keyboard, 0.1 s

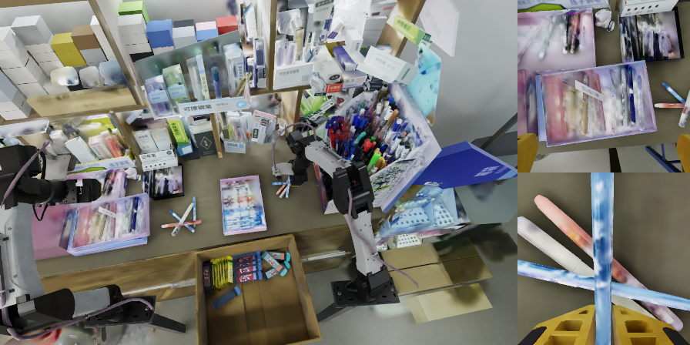R 135 965 592, -16 99 -1, -9 0 100, 9. L -517 671 382, -4 87 49, 100 0 8, 94. Camera 997, -1 83 55, 100 1 0

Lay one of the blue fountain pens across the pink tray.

R> f2 s1 x6
